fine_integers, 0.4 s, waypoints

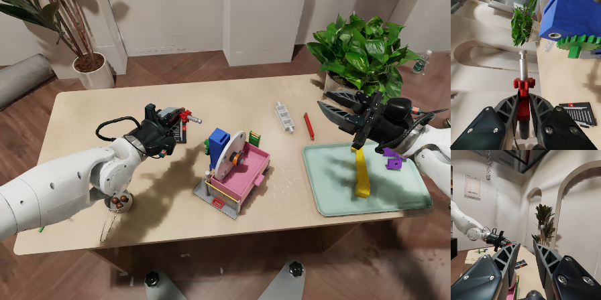R 492 -220 342, 50 86 10, 86 -51 8, 23. L 591 121 206, 79 -57 -23, -28 -1 -96, 14. Camera 83 16 816, 53 -2 -85, -5 -100 0
49225,-22047,34240,-14727,-9254,-17077,2313,59131,12074,20581,-11367,18294,-15830,1391

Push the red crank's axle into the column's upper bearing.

49231,-22037,34253,-14719,-9266,-17070,2364,59920,11741,17713,-10380,19034,-14619,0
